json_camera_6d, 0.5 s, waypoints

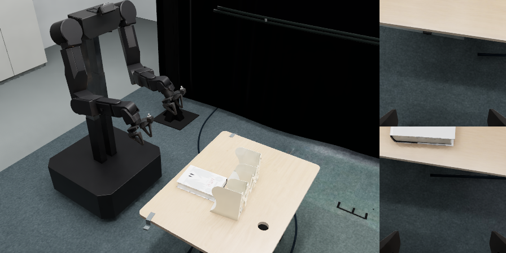R -212 61 1741, 46 84 29, -43 50 -75, 73. L -64 -93 1963, 47 83 30, -43 52 -74, 73. Base. Camera 1259, 0 -83 -56
{"right": {"position": [-0.212, 0.061, 1.741], "rotation": [0.777, -0.221, -0.590, -0.429, 0.500, -0.752], "gripper": 0.073}, "left": {"position": [-0.064, -0.093, 1.963], "rotation": [0.772, -0.223, -0.595, -0.425, 0.515, -0.744], "gripper": 0.073}, "base": [0.000, 0.000, 0.000]}

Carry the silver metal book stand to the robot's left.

{"right": {"position": [-0.212, 0.061, 1.741], "rotation": [0.776, -0.221, -0.590, -0.431, 0.497, -0.753], "gripper": 0.073}, "left": {"position": [-0.064, -0.093, 1.963], "rotation": [0.766, -0.228, -0.600, -0.435, 0.504, -0.747], "gripper": 0.073}, "base": [0.025, -0.002, 0.000]}
